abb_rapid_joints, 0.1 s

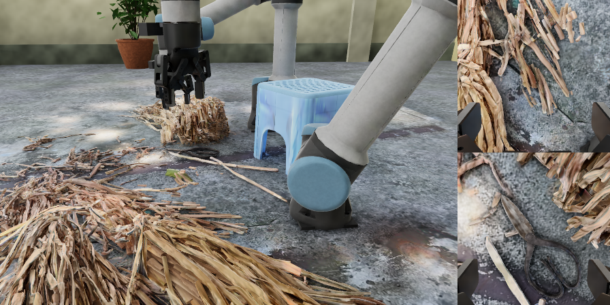R joints -160 -90 114 -110 -89 71, 370 -107 177, -7 -1 -100, -78 -63 6, 85. L joints -205 -117 117 -89 -91 17, 323 381 299, -1 0 -100, -66 -75 1, 85. Camera 297 1131 455, -8 -93 -35, -100 9 0
T_ROB_R: MoveAbsJ [-160.3,-89.7,113.9,-110.3,-89.3,70.7], vmax, fine, tool0;
T_ROB_R: g_MoveTo 84.9;
T_ROB_L: MoveAbsJ [-204.6,-117.3,117.2,-89.4,-90.5,16.6], vmax, fine, tool0;
T_ROB_L: g_MoveTo 84.9;

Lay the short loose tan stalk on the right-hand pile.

T_ROB_R: MoveAbsJ [-148.0,-82.5,113.4,-116.2,-88.7,85.1], vmax, fine, tool0;
